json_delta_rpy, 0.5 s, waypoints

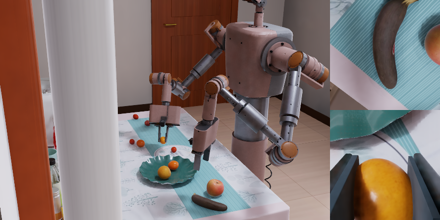R 458 3 90, 22 41 -88, 88 -48 -1, 24. L 443 422 178, 7 -7 -99, -72 -70 0, 78. Camera 989 1665 878, -29 -89 -35, -95 31 0

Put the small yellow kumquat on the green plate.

{"right": {"position": {"x": 47.0, "y": 115.1, "z": -18.3}, "rotation": {"roll": 0.3, "pitch": -0.2, "yaw": -13.5}, "grip": 0.29}, "left": {"position": {"x": 0.2, "y": -0.1, "z": 0.0}}}
